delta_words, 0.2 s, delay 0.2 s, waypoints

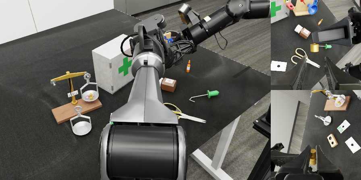R 100 388 652, -83 52 -18, 37 77 53, 9. L 91 378 589, 29 62 73, 89 -45 2, 31. Camera 685, 0 64 77, 100 1 0

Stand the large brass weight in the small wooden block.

R left 20 near 5 tipaway 4 ccw 3 tipleft 2 close 8 L left 40 up 10 near 40 ccw 1 open 1
